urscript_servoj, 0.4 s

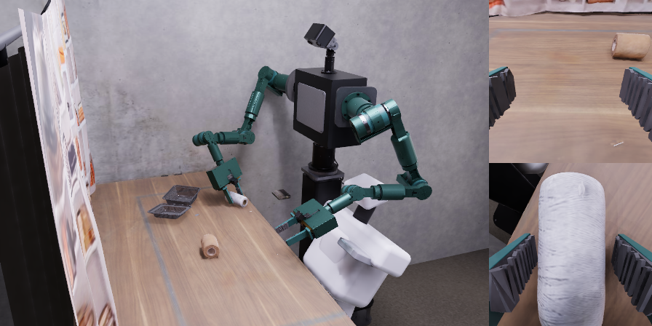R joints -57 102 89 -67 16 111 -89, 357 -51 36, -32 29 -90, 86 48 -15, 59. L joints 117 99 -91 -120 27 28 -23, 355 464 115, 92 0 -38, 0 -100 1, 80. Camera 943 1678 866, -32 -88 -34, -94 34 0
servoj([-0.9881, 1.7764, 1.5536, -1.1707, 0.2726, 1.9350, -1.5620]) # right
rq_move(66) # right
servoj([2.0368, 1.7208, -1.5810, -2.1008, 0.4746, 0.4801, -0.4019]) # left
rq_move(0) # left

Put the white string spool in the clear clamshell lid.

servoj([-0.9897, 1.7629, 1.5387, -1.1795, 0.2992, 1.9312, -1.5535]) # right
rq_move(127) # right
servoj([2.0393, 1.7283, -1.5797, -2.0993, 0.4796, 0.4772, -0.4001]) # left
